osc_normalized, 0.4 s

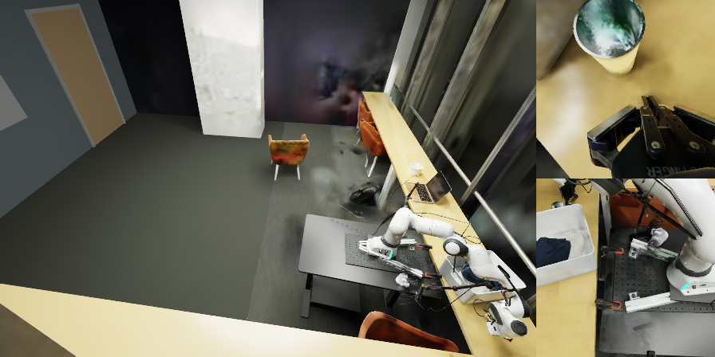R 613 -416 3, 25 36 -90, 80 -61 -2, 8. Camera -586 -1396 1734, -21 75 -63, 96 27 0

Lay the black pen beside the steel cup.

[0.000, 0.001, -0.010, 0.001, 0.006, 0.005, 1.00]
